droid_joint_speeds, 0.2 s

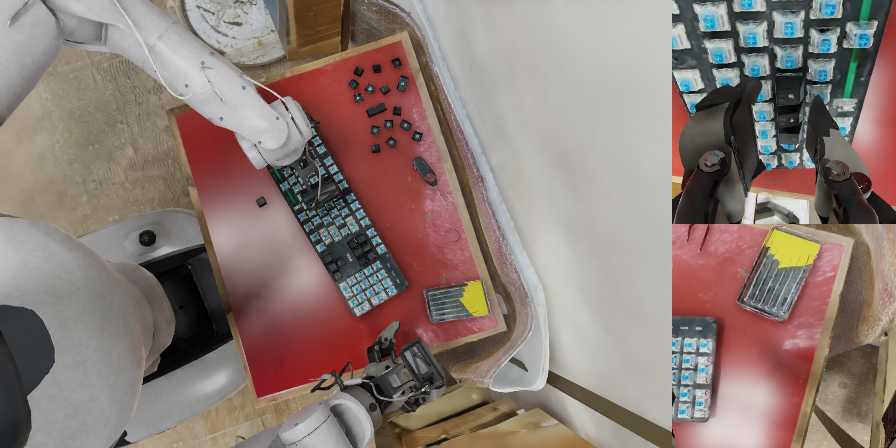R joints -89 -78 92 -126 -77 -3 64, 453 -243 177, 79 12 -60, 16 -99 2, 121. L joints 19 -51 0 -95 34 -23 -71, 386 172 52, 5 1 -100, -99 -12 -5, 23. Camera 383 -48 1068, 3 7 -100, 92 -40 0

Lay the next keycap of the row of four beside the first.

[0.00, 0.00, 0.00, 0.00, 0.00, 0.00, 0.00, 0.00, 0.03, 0.03, 0.00, -0.06, 0.04, 0.08, 0.02, 0.81]
